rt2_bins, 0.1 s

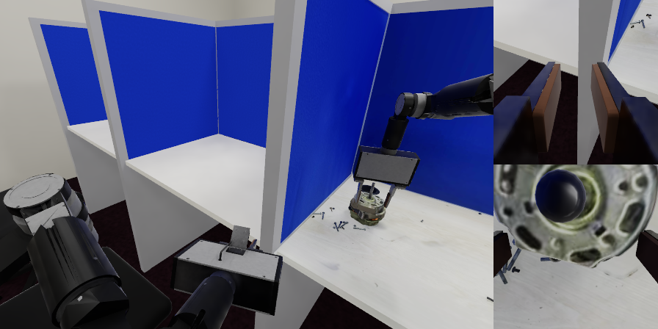R 714 -407 86, 8 -2 -100, -33 -94 -1, 73. L 476 -22 139, 88 -24 -41, -27 -96 -1, 17. Base. Camera 123 -2 472, 91 -4 -42, -3 -100 3

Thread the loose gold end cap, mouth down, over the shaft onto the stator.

0 128 128 128 128 128 128 128 128 128 128 128 128 128 196 128 128 128
